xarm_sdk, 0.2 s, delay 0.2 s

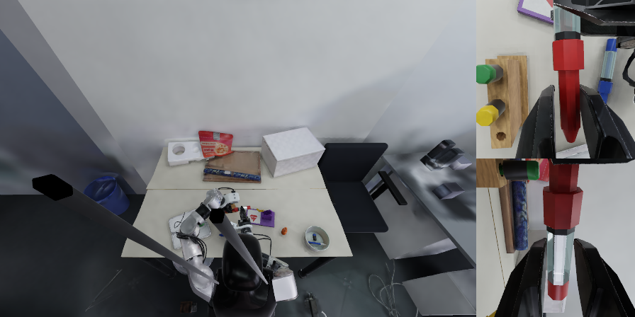R 351 -4 128, 98 18 4, -4 -1 100, 17. L 342 56 132, 0 -42 -91, -97 -21 10, 14. Camera -77 16 1019, 66 0 -75, 1 -100 0
right.set_servo_cartesian([351.4, -3.9, 127.7, 87.7, -0.2, 100.4])
right.set_gripper_position(176)
left.set_servo_cartesian([341.8, 56.3, 131.9, 174.0, -24.2, -75.6])
left.set_gripper_position(145)

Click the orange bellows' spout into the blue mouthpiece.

right.set_servo_cartesian([338.0, -17.8, 127.5, 87.6, -0.5, 102.1])
right.set_gripper_position(379)
left.set_servo_cartesian([341.6, 53.9, 132.3, 174.2, -24.5, -76.4])
left.set_gripper_position(0)
